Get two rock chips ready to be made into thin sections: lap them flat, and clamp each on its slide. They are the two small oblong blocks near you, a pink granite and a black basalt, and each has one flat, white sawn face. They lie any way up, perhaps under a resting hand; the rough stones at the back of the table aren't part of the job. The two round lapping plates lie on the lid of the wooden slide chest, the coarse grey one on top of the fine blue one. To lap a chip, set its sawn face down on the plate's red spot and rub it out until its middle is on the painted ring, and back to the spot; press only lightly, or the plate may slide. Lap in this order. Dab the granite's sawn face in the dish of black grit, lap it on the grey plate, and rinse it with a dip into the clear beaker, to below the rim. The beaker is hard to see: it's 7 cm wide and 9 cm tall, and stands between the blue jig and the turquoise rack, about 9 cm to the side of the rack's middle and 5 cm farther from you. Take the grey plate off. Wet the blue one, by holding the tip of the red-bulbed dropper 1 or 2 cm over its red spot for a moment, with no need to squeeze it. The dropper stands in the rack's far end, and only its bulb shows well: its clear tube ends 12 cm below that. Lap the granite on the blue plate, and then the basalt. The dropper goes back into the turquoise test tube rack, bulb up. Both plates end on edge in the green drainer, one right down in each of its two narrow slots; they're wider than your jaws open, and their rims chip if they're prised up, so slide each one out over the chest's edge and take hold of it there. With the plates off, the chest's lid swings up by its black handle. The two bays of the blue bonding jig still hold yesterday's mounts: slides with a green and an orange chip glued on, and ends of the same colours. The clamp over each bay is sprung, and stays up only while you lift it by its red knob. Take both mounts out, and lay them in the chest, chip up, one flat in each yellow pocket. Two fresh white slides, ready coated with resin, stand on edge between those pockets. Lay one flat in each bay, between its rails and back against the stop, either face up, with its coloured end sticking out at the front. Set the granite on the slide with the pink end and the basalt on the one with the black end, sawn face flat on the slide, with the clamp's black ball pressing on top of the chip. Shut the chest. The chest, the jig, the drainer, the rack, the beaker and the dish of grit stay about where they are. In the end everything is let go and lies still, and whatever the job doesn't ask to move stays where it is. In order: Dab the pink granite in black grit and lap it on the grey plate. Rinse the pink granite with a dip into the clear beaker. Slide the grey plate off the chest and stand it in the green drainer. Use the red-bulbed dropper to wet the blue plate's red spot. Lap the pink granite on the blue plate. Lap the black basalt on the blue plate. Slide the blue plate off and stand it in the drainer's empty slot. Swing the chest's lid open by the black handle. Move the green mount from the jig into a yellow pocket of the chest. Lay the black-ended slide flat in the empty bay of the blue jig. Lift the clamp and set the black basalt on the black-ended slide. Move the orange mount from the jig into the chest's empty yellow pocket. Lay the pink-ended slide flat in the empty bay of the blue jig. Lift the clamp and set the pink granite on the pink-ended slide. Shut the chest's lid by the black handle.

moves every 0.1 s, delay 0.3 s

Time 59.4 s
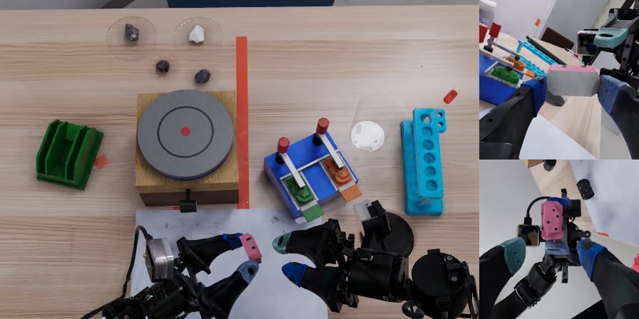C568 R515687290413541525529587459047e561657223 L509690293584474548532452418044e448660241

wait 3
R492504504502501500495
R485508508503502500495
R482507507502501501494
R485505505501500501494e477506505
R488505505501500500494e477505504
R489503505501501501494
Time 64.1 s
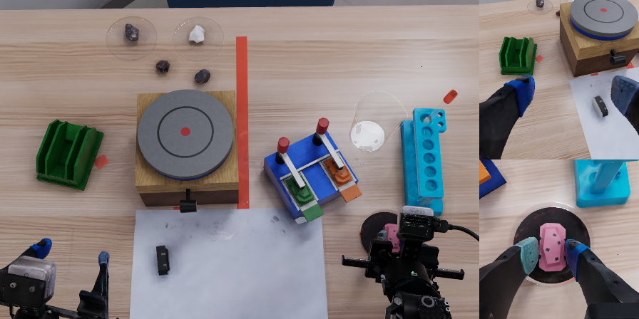C568 R563718305508572569599500489024e563655221 L454678291520538591598500479067e415615230

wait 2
R499505501
R500511500
R499514498
R500513498
R499507499
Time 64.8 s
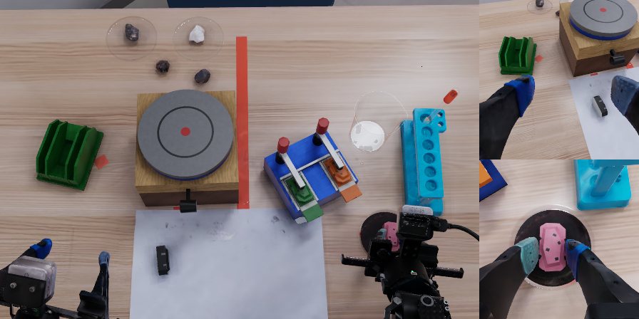C568 R563718306507571570599500489024e563656222 L454678291520538590598499479067e415615230

R499505498
R499505496
R499505496
R498486496
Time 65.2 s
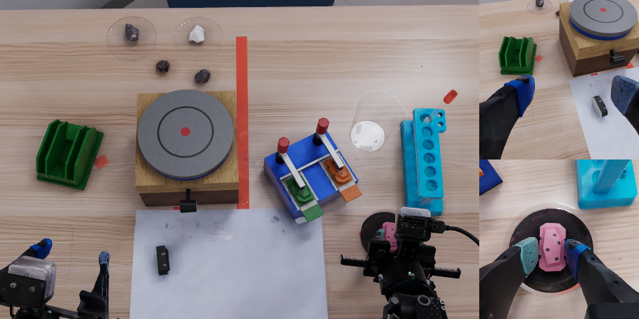C568 R563721307508570571599500489024e562656223 L454678291520538590598499479067e415615230

R498467496
R479452509501493500490
R464450520502488499490
R450451525502485500490
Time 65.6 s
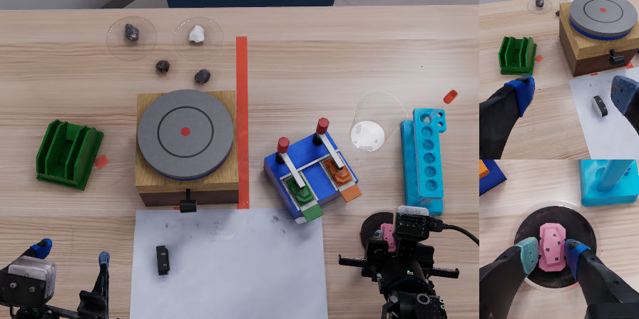C568 R561718306506573569599501490024e562656223 L454678291520538590598499479067e415615230

R449450527503485500490
R449452526503485500490
R447455526502485501490
R443461527502484501490
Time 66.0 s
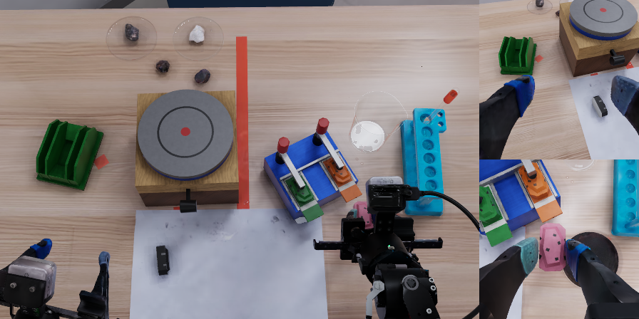C568 R546701311496574568600500505024e564656225 L454678291520538590598499479067e415615230

R440466528503484501490
R437477528502484501490
R437485529501484500490
R436494529500484500490
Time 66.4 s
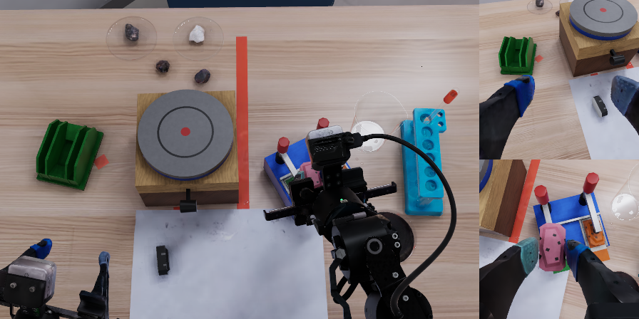C568 R525686320482573566596500526024e560660240 L454678291520538590598499479067e415615230

R435499529501484500490
R442506526500486500490
R448509522500488500490e480483538
R471519513499494499490e494488525
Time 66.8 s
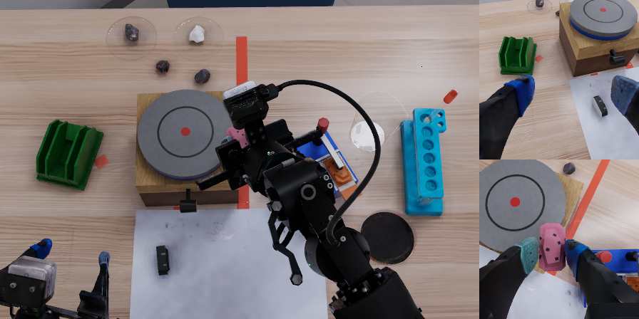C568 R500681331467572561588500547024e548661257 L454678291520538590598499479067e415615230

R491525506500498498490
R501519501
R501509499
hold
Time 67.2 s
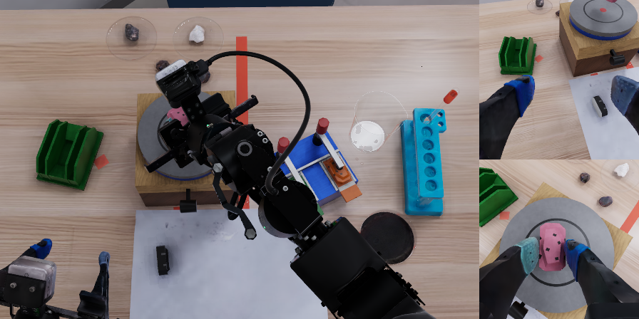C568 R482685338458571557581500559024e541656269 L454678291520538590598499479067e415615230

hold
hold
R501504499
R501508499
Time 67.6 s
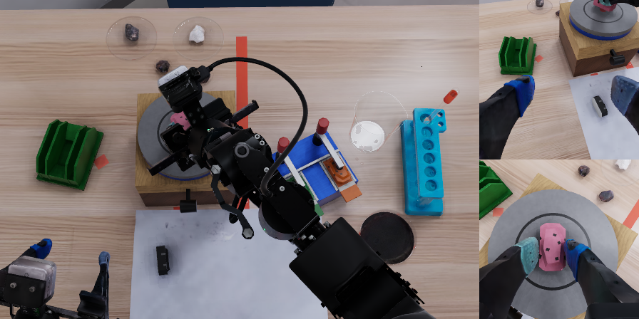C568 R483689339459572557581500559024e541656269 L454678291520538590598499479067e415615230

R500511498
R500511497e507498505
R500507498e508497506
R504506498499499497490
R499504495
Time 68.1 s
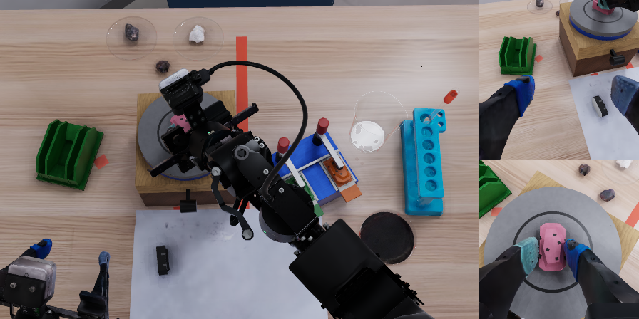C568 R482691338458571557581501559024e541656269 L454678291520538590598499479067e415615230

R493504491
R487504487
R484506484
R485506485e497498503
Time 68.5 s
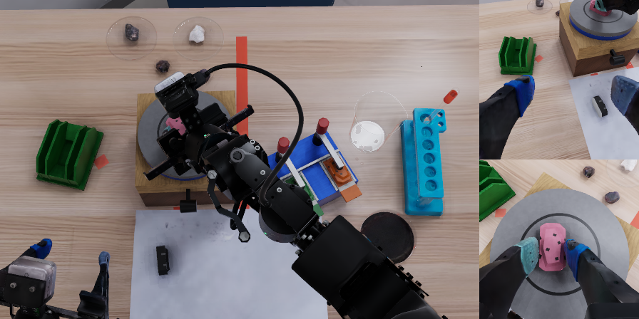C568 R481691338459570558581499559024e542655270 L454678291520538590598499479067e415615230

R488506486e499497506
R493505491
R500505496
R501505497
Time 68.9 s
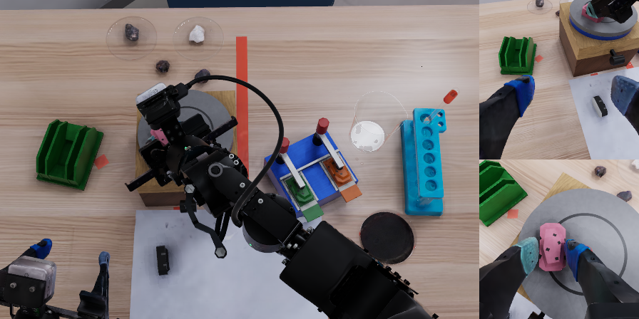C568 R475691334458570558581500559024e540655270 L454678291520538590598499479067e415615230

R502505497
R502505497
R502505497
R501505497
R501504497
R509502502
R516501508
R522500513
R525500516500503499490
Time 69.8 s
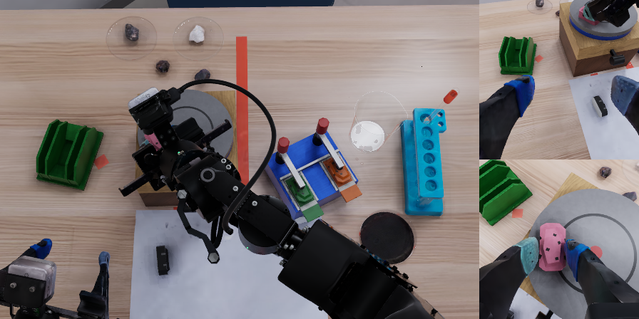C568 R474691333458570557581499559024e540655271 L454678291520538590598499479067e415615230

R524501515
R521501513e516494509
R516501510e513495509
R511501507501502498490
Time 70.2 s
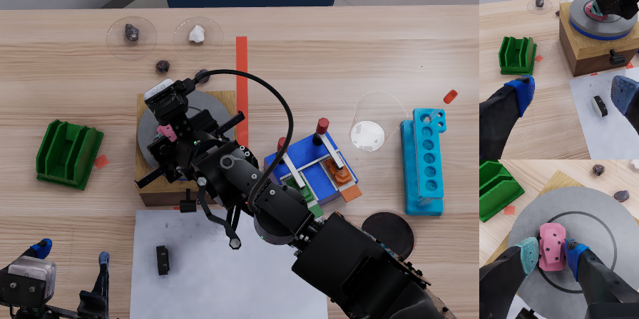C568 R479691336457571556580500561024e543654273 L454678291520538590598499479067e415615230

R504500502
R504500502
R504500502
R504500502
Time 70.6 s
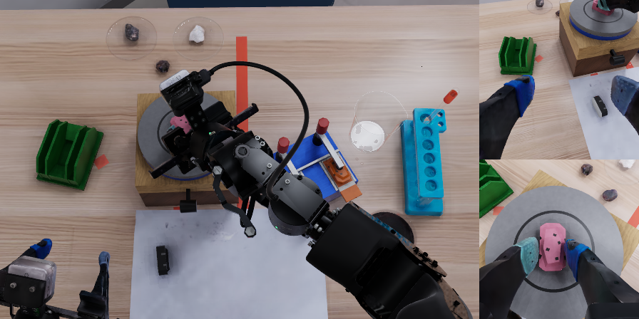C568 R483691338458571556580501559024e547653275 L454678291520538590598499479067e415615230

R504500502
R503500501
R502500501
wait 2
R507485501499502499490
R512469502498504499490
